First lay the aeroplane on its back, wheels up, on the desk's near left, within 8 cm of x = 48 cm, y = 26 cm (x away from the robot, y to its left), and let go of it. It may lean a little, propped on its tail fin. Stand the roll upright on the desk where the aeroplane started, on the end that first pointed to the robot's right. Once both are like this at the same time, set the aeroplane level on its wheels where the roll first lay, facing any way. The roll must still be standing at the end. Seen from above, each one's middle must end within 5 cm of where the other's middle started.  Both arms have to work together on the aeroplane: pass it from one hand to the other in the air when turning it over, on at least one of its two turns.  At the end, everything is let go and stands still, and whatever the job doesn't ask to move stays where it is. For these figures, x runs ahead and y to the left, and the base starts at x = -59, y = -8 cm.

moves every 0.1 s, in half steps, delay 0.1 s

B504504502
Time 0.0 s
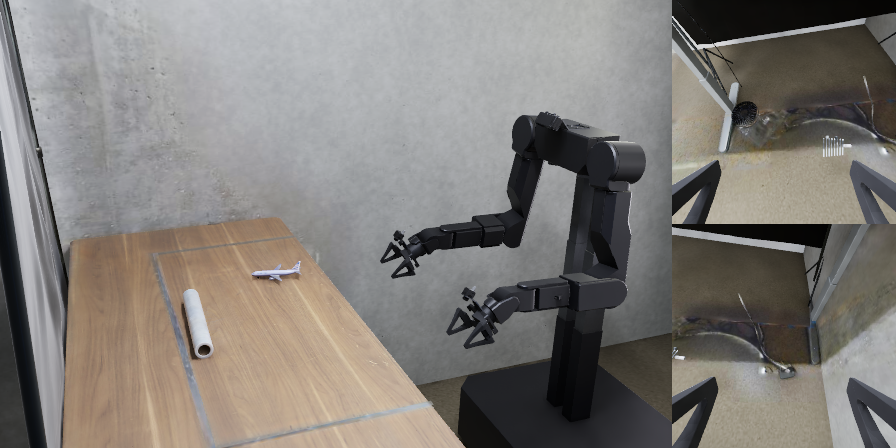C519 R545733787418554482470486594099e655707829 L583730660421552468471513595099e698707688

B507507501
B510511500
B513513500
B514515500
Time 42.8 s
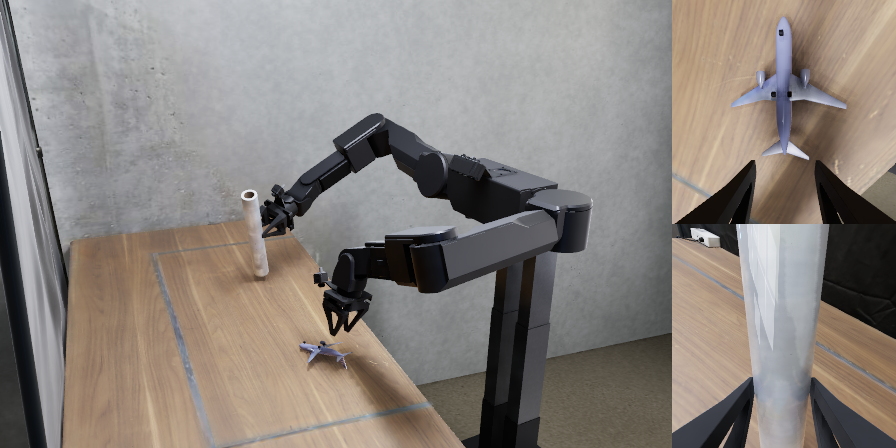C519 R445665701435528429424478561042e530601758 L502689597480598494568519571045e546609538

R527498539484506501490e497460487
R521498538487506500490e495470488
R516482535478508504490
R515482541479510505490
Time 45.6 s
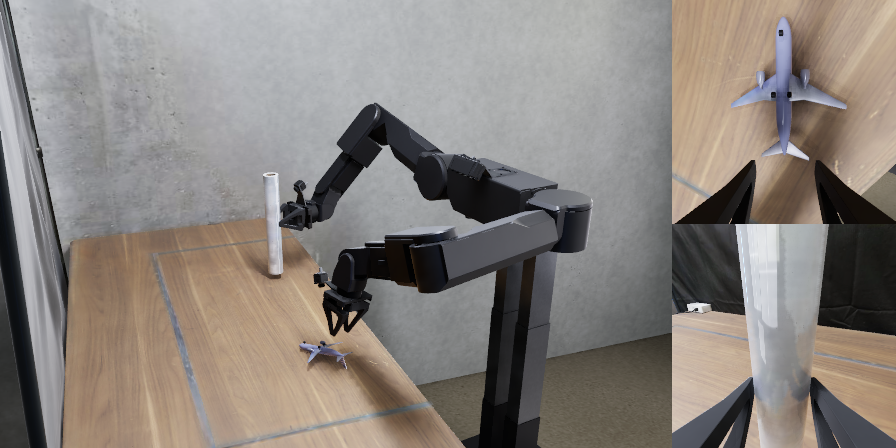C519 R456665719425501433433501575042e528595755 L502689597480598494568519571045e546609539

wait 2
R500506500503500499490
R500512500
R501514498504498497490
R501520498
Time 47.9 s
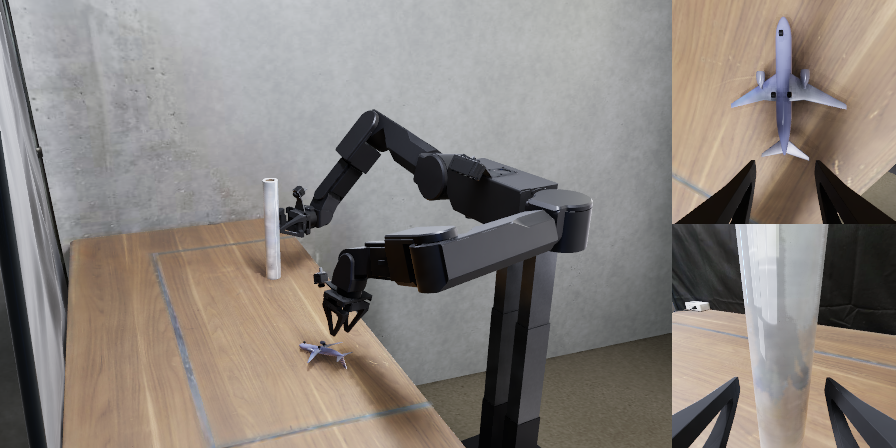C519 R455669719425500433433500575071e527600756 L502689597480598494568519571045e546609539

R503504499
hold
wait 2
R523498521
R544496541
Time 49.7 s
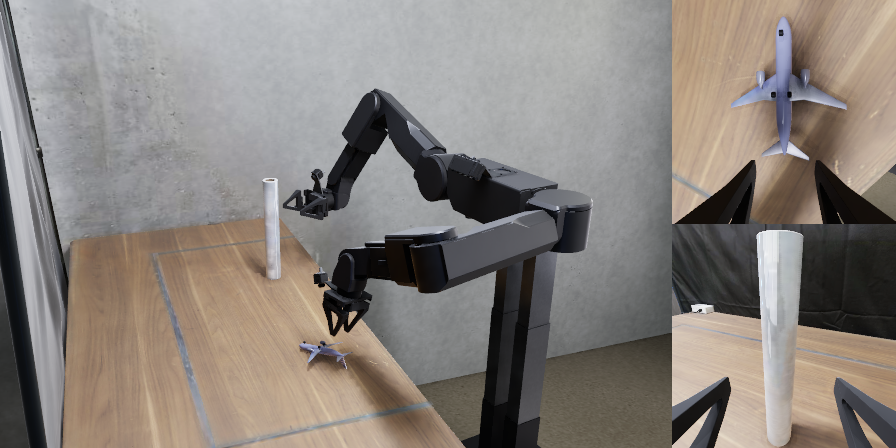C519 R468659732425499434434498575079e528586751 L502689597480598494568519571045e546609539

R503504499
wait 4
L497500501502500496500
L495502502502498492500
L480504503505492482500
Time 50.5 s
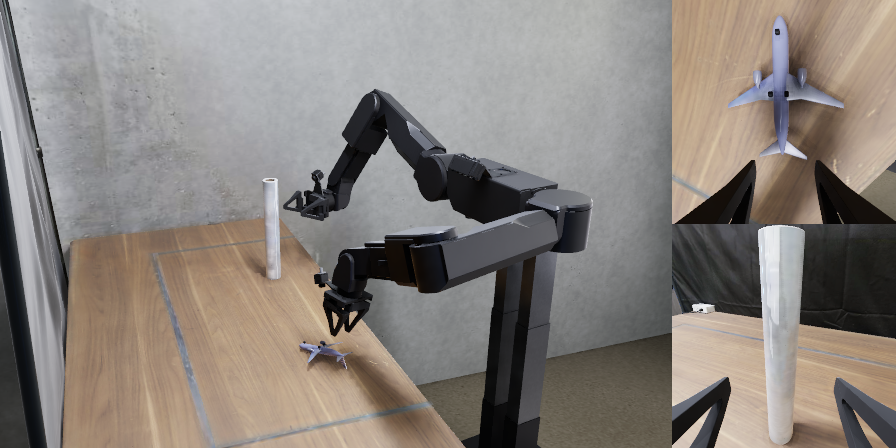C519 R469660732425499434434499575079e528586752 L503689597481598494568517571045e546609539

L471508508507492474500
L461524509506492483500
Re513502509 L470550507506490485500
Re515502510 L490572506505494487500
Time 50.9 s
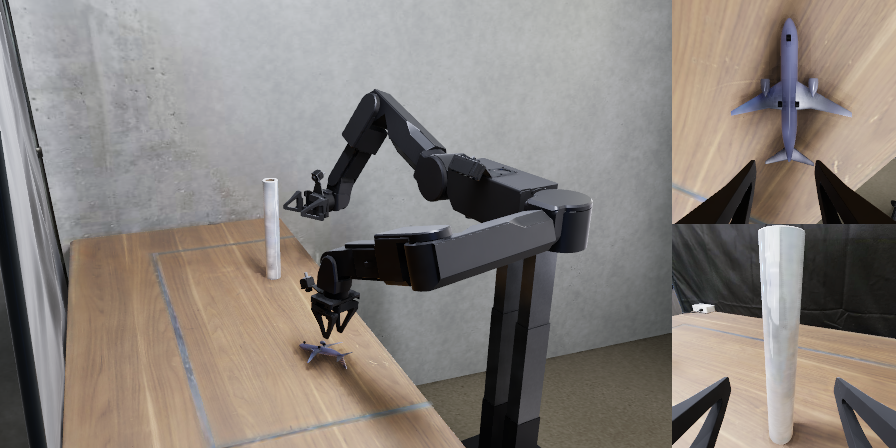C519 R469661732425501433433499575079e528586752 L498691597494600496567507574045e543610542

R494490499 L495576506504498493500
R494490499 L503558504
R496492500 L506542501e492518512
R496492500 L503520504e495504511
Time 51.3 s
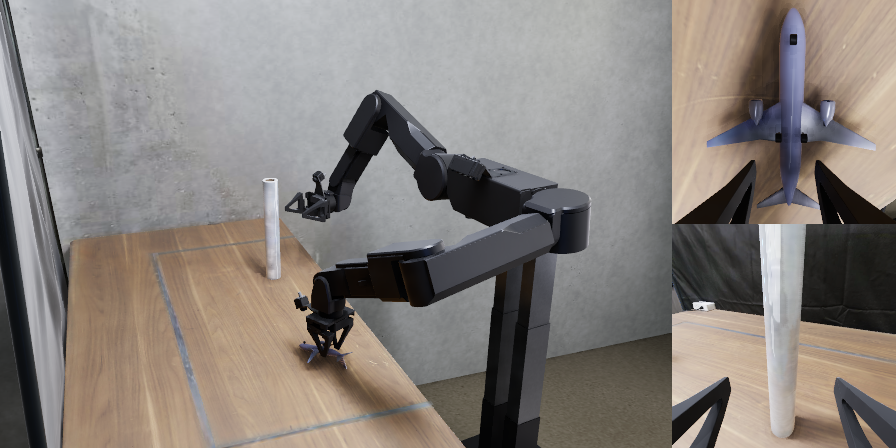C519 R470661733425501434434500575079e529587753 L497702597498600498566503575045e541618544

R496494500 L503510504
L502504505501500498460
Re511500505 L502504505501500498460
Re511500505 L502504505501500498470
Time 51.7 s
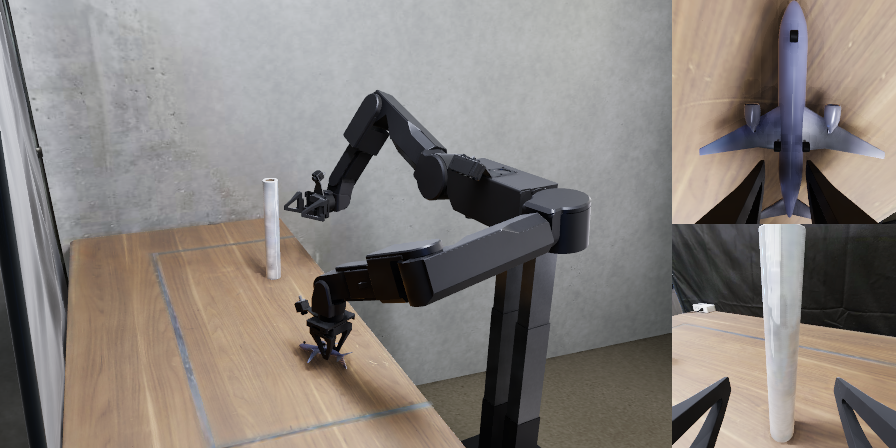C519 R469660732425500434434499575079e530587753 L497704597499600498566503575023e541618545

L500502504500500500486
R504506500 L501502503500500500486
R504506500 L501502503500500500486
R505504494 L501490503
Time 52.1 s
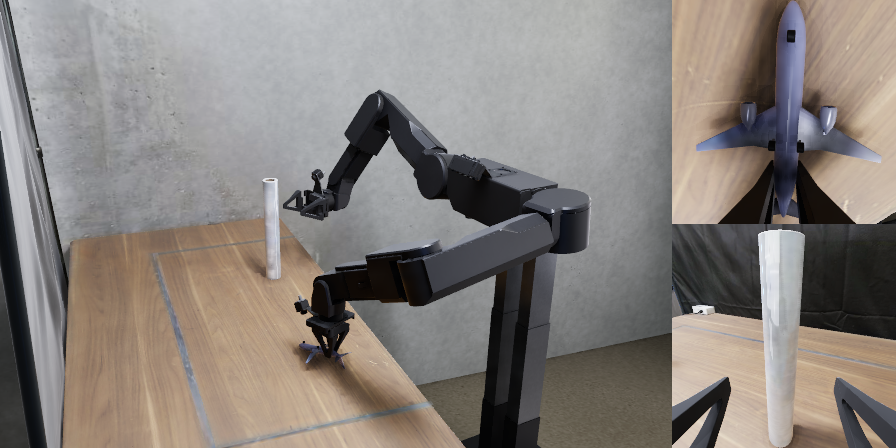C519 R469660732425499434434499575079e531587753 L497704598499600498566503575015e541618545

R506502488499498497500 L501478503
R516496470496494495496 L502458505508502502490
R521492455493492496500 L503442508514502503490
R528486438489490495491 L497434510525500508490
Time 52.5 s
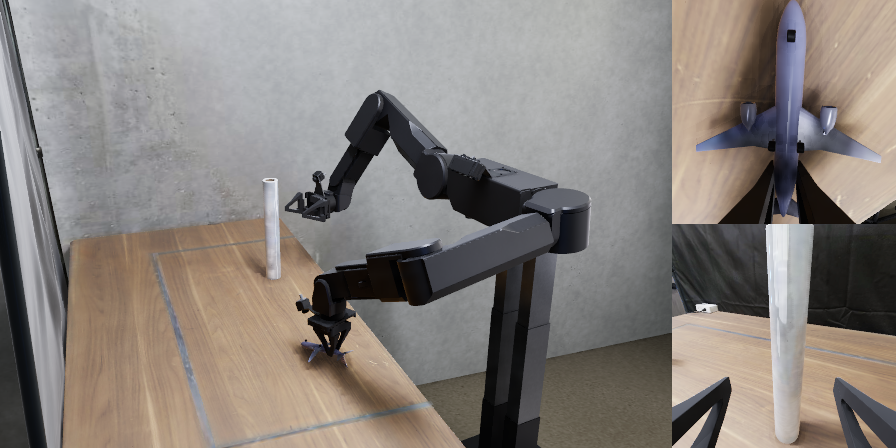C519 R470661729426500432432501574077e531587753 L498702599501600500566499575015e541618544

R530482428489490495494 L494440504531498509490
R521480446492492498500 L499462497521498507490
R520478443488492496493 L501470503521500507490
R524478436488490496493 L504470513530502507490
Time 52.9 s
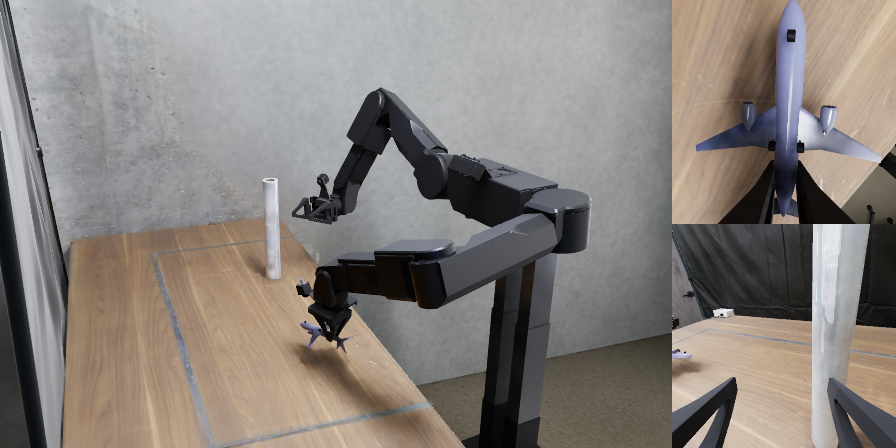C519 R476660719430500429429509570068e532585753 L498694601497599516567490574015e546616538

R522476439489492499500e515492506 L504472506527498505490
R523476438489492499493e515494506 L507482504528498503490
R526476432487490498493 L511478514534502504490
R526482441489490495500 L506478505527498505490
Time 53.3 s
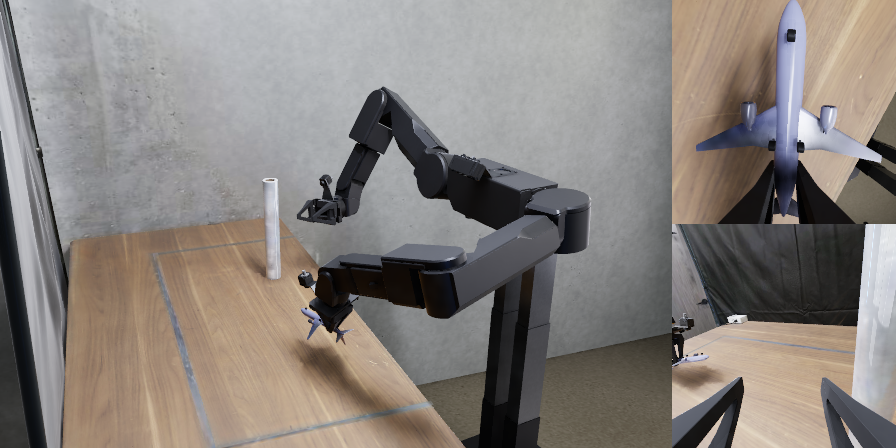C519 R480658708434497425426515565057e533584754 L498689604494593535568478570015e550618532

R524480440488490496496 L504478502527498505490e533534466
R521478432486490497500 L508474511533500506490e535542466
R520480439486490497500 L505480507528498503490
R519482433484490496500 L506480501526498502490
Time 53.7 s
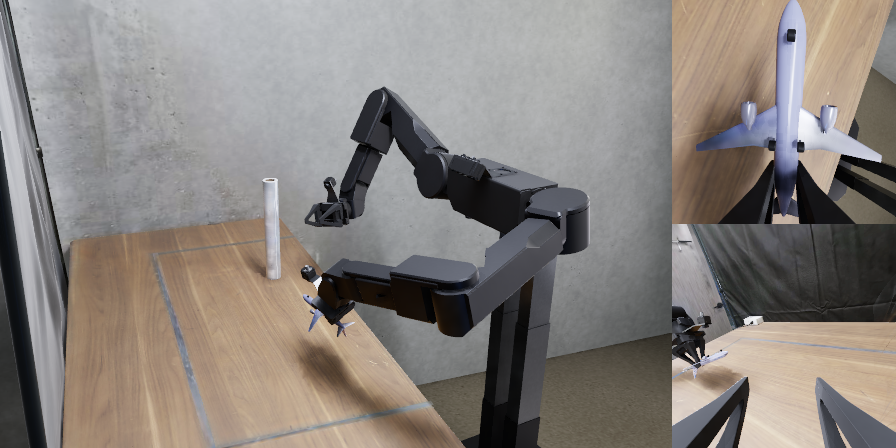C519 R485657698439496421422521559050e533584754 L499686607492585552570467564015e555624527

R518484426485490494500 L502470510533498506490
R515482436484490496500 L500478500527496505490
R514482433484488496500 L502482496525496504490
R510488429485488494500 L499476502531498505490
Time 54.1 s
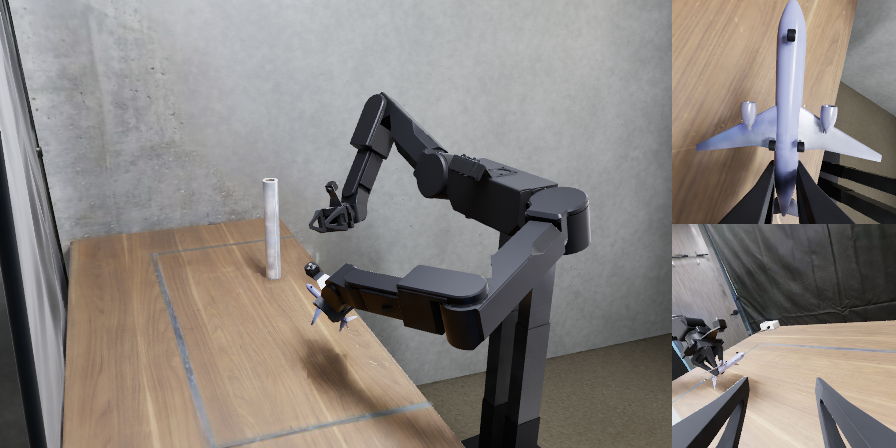C519 R488656687443493418420529553050e532588755 L501682610491573567572458555015e558629524

R509482435482490495500 L497480496525496504490
R509484435482490495500 L495484493525494504490
R507486429483488494500 L498474499531496505490
R507484434482488495500 L496482495525494504490
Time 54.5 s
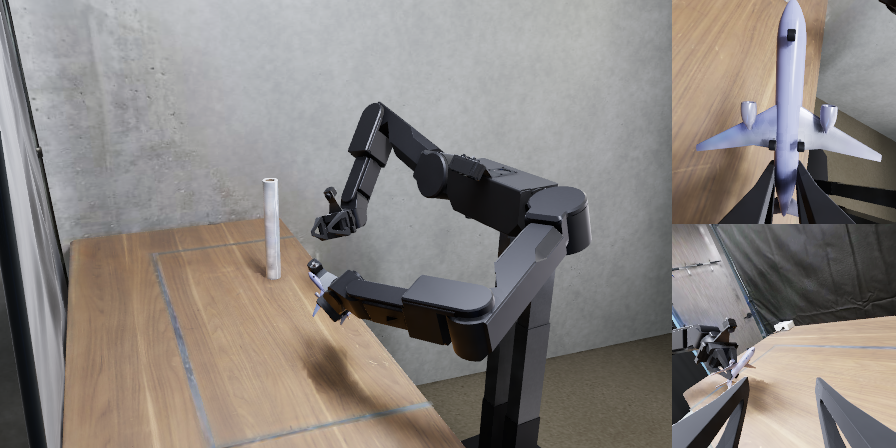C519 R490656675449490415418537544050e530596756 L501678613490558581574450545015e561635523

R509484435482488495507 L496484494525494504490e525542490
R507484429485488494507 L497476496531496505490e526548493
R508480437484490496505 L496482494528496503490
R511480436482490495505 L495484493525496504490
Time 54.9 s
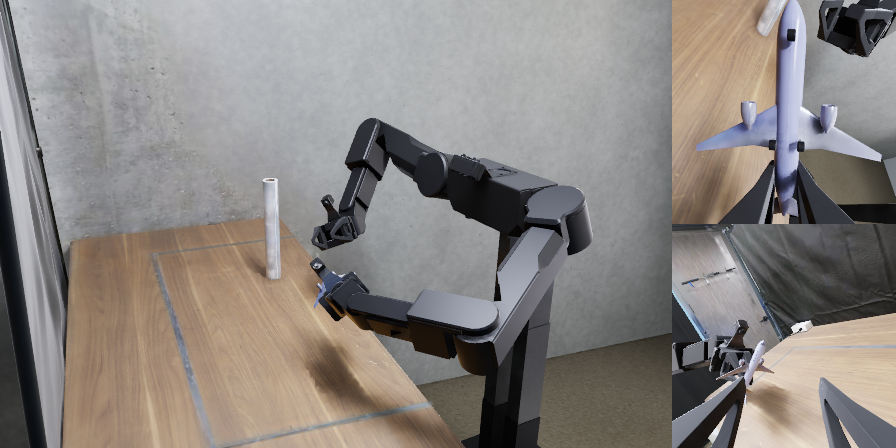C519 R492656663455484412417544534056e527607757 L502674616490541591575444534015e564642522

R508484432483488494505 L495474497531496505490
R507480438482490495500 L497482496523496503490
R510482437482490495505 L498486499524496501490
R510482433485488494500 L498474504531498505490
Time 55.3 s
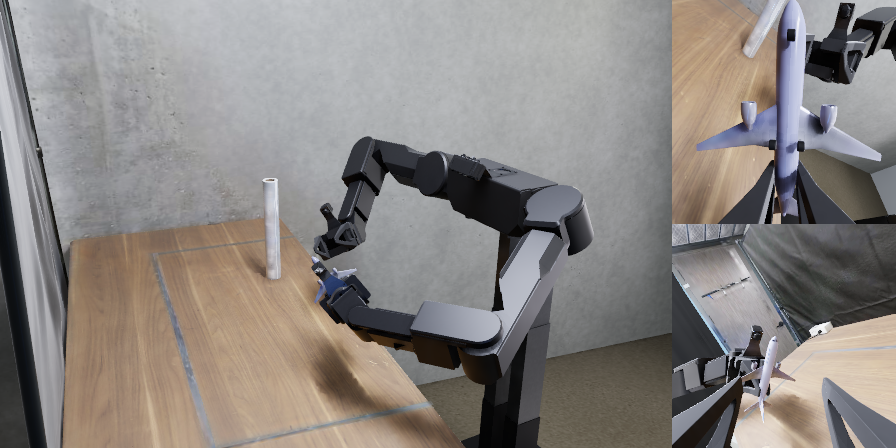C519 R494656651461479411418551524061e524621756 L503671617489524596576440524015e566648523

R507480438482488495500 L496480503525496504490
R506482445484490496500 L496484507523498503490
R499488454488492496500 L499476506527500505490
R500484453487494495500 L496480507525498504490e507540517
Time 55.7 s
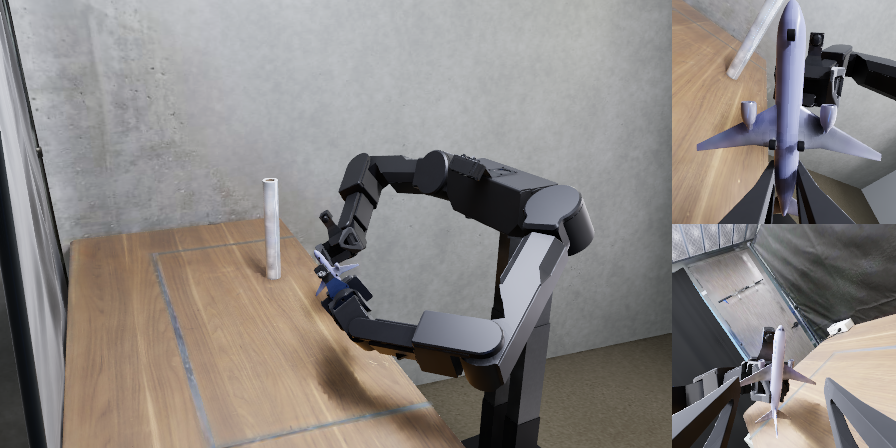C519 R497655640467473410419557513064e520632752 L503667618488506599578439513015e567654525

R494490468492496498500 L495488504517498502490
R492490476494496499506 L496486503517498502490
R490492479494498499506 L496482503516498504490
R491492478494498499500 L496486503514498503490
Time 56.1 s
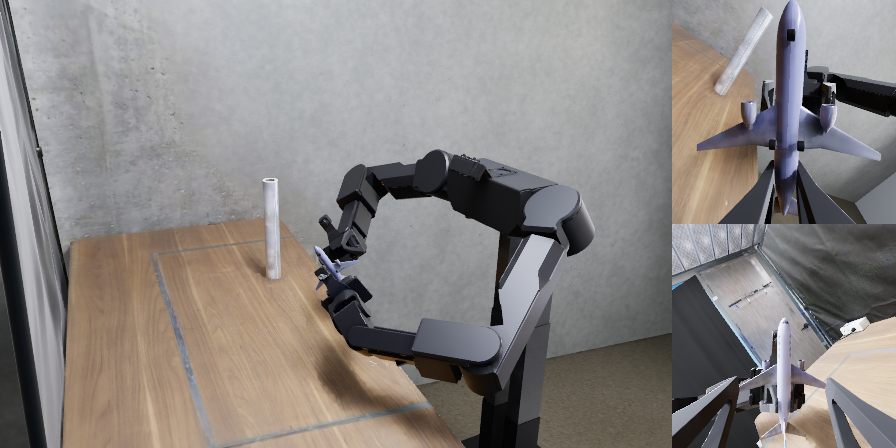C519 R498654634470469410420559507067e518640749 L504665620489494599579439505015e568659527

R494494481 L499490502513498502490
R490494484496500500500e498524490 L497488501511498501490
R493494487e499520493 L496490498509498500490
R492496489496500498500 L496488498510498503490
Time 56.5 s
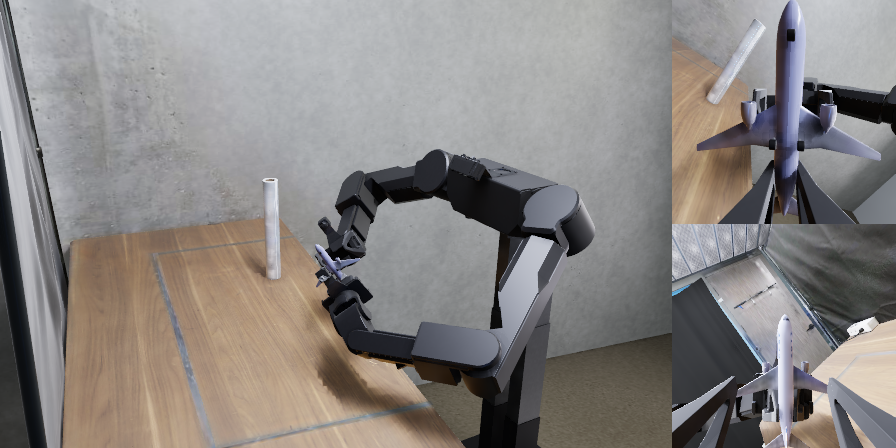C519 R498653630472466410419559503069e517644746 L504664621489487599580439501015e568662529

R496506491499498497500 L498488499510498503490
R494504490 L497492501508498502490
R492504494 L498492499
R494502499 L496494498
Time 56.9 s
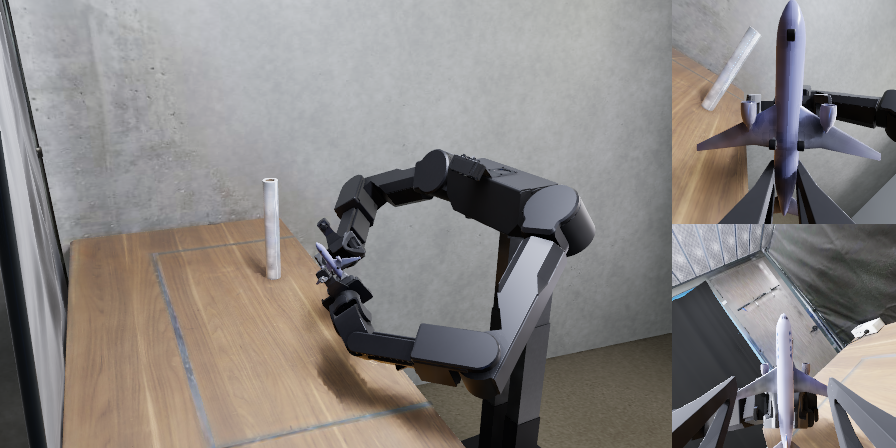C519 R498653628473465410420560501069e516646745 L504663621489483598580440498015e568663530

R493502501 L497494496
R493500501 L497494496
R494500499 L497494496
R494502499 L498496499
hold
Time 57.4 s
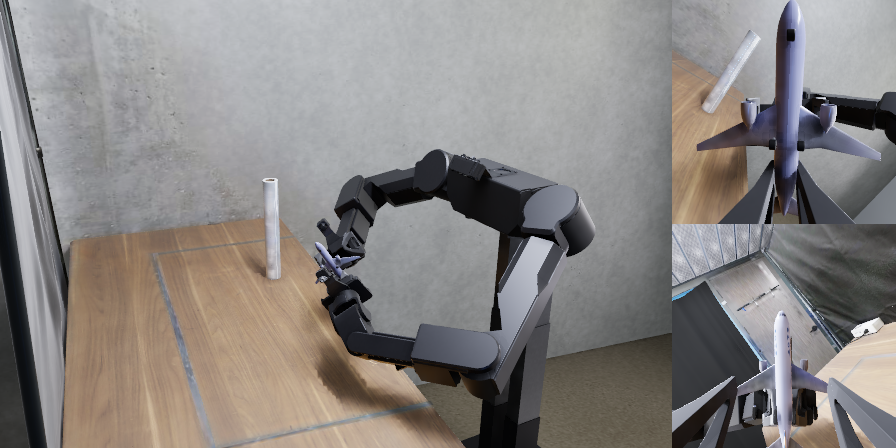C519 R498653628473466410420560501069e516646745 L504662621488482598580440498015e568663530

hold
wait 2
R495488488500502500491
R488478476502504501491
R487456455498502504481
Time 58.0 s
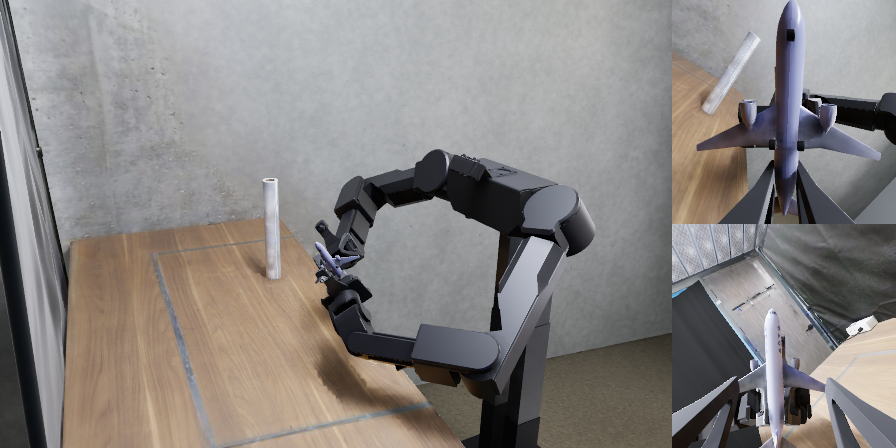C519 R496655627470468410421561505063e515647744 L503662621488481598580440498015e568664530

R484444444497500505487
R497450458495498506493
R502462474493498505500
R502478479
